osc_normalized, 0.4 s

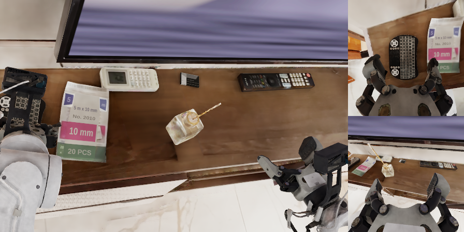R 360 -337 169, 93 26 -25, 27 -96 -1, 120. L 464 156 55, 66 -5 -75, -15 -99 -7, 112. Camera 147 184 835, 36 -38 -85, -15 -93 35

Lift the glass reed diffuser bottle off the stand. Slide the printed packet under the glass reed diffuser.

[0.121, 0.434, -0.404, -0.008, -0.045, 0.089, -0.73, -0.132, -0.594, -0.035, -0.024, 0.243, 0.015, -0.04]
